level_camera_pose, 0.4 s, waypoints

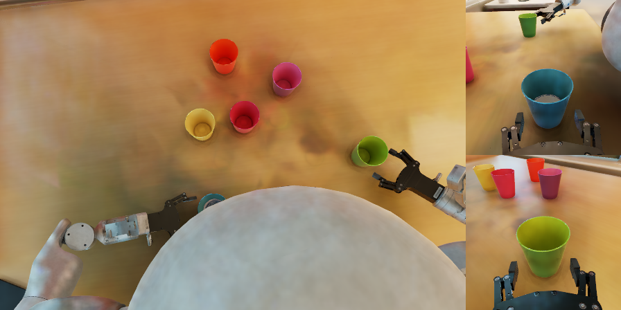R 389 864 146, -77 25 58, 60 1 80, 70. L -97 864 23, 94 27 21, 22 0 -98, 70. Camera 925, 0 98 20, 100 0 0
R597716287423525558560501580070 L476716256594527521522500402070

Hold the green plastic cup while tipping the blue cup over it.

done
